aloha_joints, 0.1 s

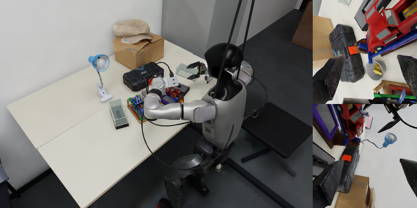R joints -30 -68 16 25 -53 -68 -25, 305 -162 152, 46 87 -16, -1 19 98, 82. L joints -84 61 -74 -12 -13 14 -35, 344 14 138, 39 -60 -70, -64 37 -67, 76. Camera -321 718 961, 50 -50 -71, -70 -71 0
[-1.475, 1.067, -1.296, -0.210, -0.219, 0.247, -0.604, 0.93, -0.526, -1.185, 0.280, 0.436, -0.923, -1.193, -0.437, 1.00]

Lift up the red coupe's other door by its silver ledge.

[-1.513, 1.044, -1.314, -0.141, -0.112, 0.091, -0.681, 1.00, -0.526, -1.185, 0.280, 0.436, -0.923, -1.193, -0.437, 1.00]
